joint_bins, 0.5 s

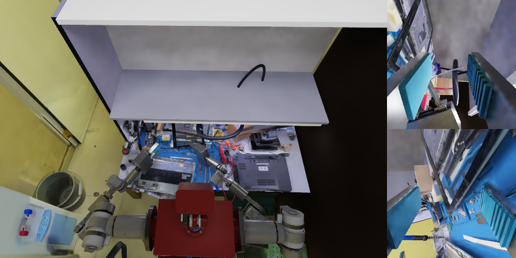R joints 124 -104 39 55 4 -23 -74, 525 40 63, 66 62 -42, -31 -29 -91, 58. L joints -75 -58 114 -118 -144 -3 30, 474 243 160, 86 -51 -5, 7 1 100, 33. Camera -91 -9 1328, 51 3 -86, 3 -100 -1

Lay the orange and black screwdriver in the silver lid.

125 134 124 155 124 108 136 174 128 128 128 128 128 128 128 116
